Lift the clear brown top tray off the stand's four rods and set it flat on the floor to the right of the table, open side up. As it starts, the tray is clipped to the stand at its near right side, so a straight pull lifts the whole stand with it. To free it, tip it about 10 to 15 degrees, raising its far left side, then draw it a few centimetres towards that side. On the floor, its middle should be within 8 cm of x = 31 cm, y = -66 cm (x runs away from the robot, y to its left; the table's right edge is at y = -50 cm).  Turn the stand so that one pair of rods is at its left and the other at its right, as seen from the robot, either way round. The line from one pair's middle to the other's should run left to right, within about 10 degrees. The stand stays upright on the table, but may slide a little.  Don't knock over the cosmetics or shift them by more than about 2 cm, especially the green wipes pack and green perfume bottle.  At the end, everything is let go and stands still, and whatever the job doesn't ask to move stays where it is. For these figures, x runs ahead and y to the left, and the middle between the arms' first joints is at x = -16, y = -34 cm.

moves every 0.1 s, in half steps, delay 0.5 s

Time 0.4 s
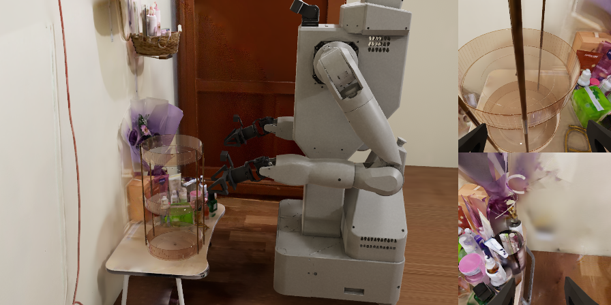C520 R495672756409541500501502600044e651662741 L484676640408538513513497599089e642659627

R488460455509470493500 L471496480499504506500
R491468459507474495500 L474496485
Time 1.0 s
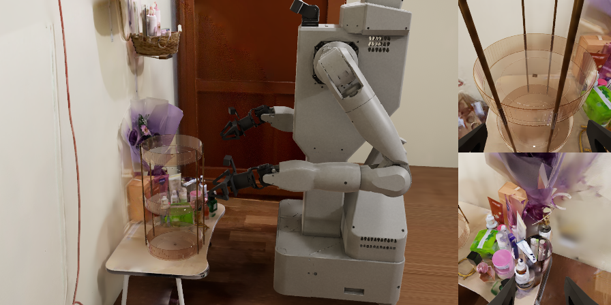C520 R492662744414547479475498597044e644664758 L484676632407532517518500598089e643658618

R486462457509470495500e417484586 L496496497
R494476456505474495500e435484571 L498496498
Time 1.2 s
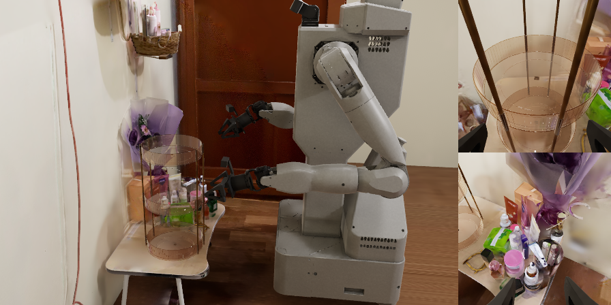C520 R491658739417548473467496594044e639664765 L482676631407531518518499598089e641659618

R484466470510476499500 L498496498
R485466460514470496500 L498496498
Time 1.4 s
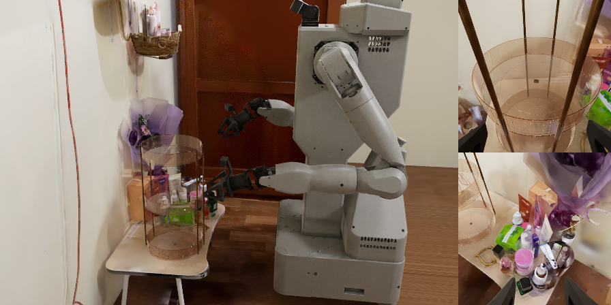C520 R490656733422551465456495590044e634664770 L481675631407531519519499598089e640659617

R494478454509472493500e398422645
R483468464514470496500e368396661
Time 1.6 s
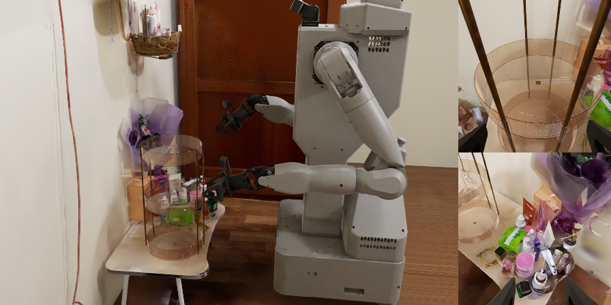C520 R489652730425553460450494586044e627664776 L480675630407530519519499598089e640659617

R480462458517462494500e337374659
R485470462515468494500e362388627
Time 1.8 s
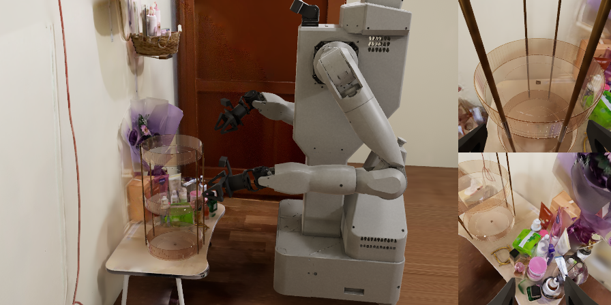C520 R488649726429554455442493581044e620662783 L480675630407530519519499598089e640659617

R483464448517460492500e340376614
R480456438521454491500e314360605
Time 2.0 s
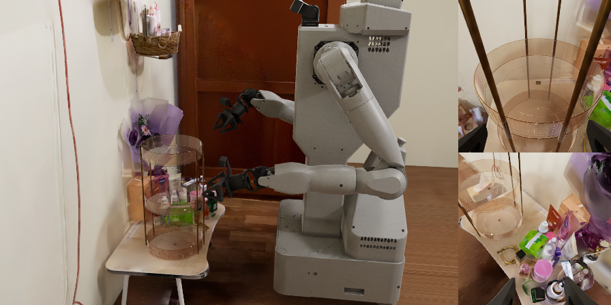C520 R489647720435556449436494576044e614659790 L480675630407530519520499598089e640659616

R482464452519460491500e338370590
R478458438521452489500e315358577
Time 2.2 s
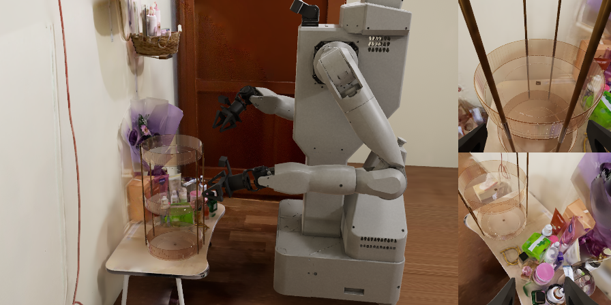C520 R487645717438557447431492572044e606654799 L480675630407530519520499598089e640659616

R476452426525444489500e294344562
R472448413529436488500e274332544
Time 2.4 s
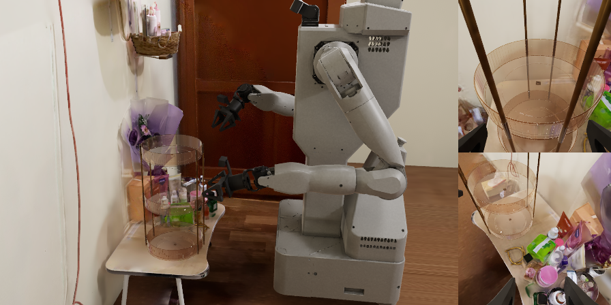C520 R487643714442559444426492567044e599650806 L480675630407530519520499598089e640659616

R470442399531428488500e255320526
R467440387535422487500e237304507
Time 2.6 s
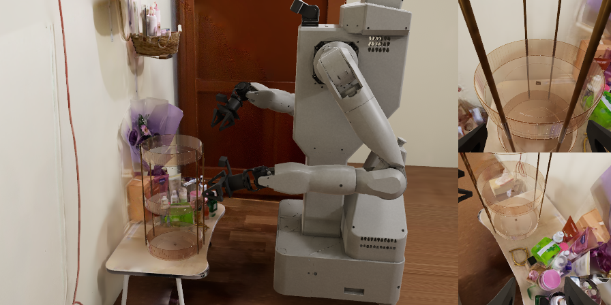C520 R487641710446560441422491562044e592646809 L480675630407530519520499598089e640659616

R463436376539414487500e222288486
R460434366543408486500e211272466
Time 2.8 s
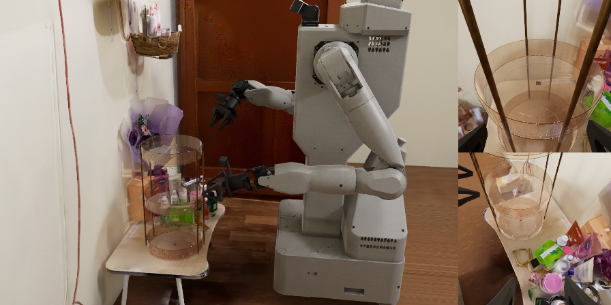C520 R486640707451562439418490557044e585642812 L480675630407530519520499598089e640659616

R462440382541416489500e236278468
R461438370545410488500e224262446
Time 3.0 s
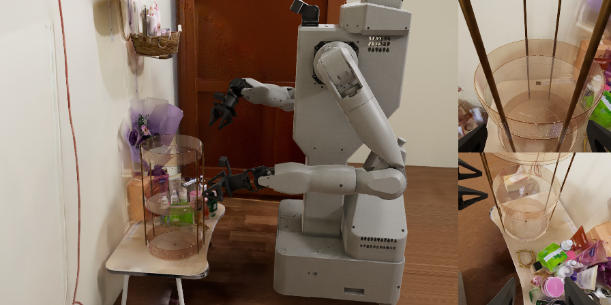C520 R485638703455564437414490551044e579638813 L480675630407530519520499598089e640659616

R460438362549404489500e217248422
R460446380547412492500e244258429
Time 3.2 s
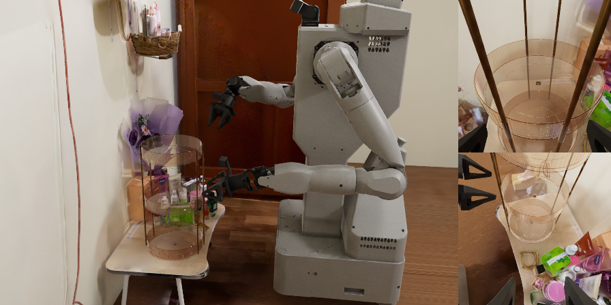C520 R485637699461566435411490544044e572634814 L480675630407530519520499598089e640659616

R457446373552408493500e241244405
R454448367556402495500e240234379
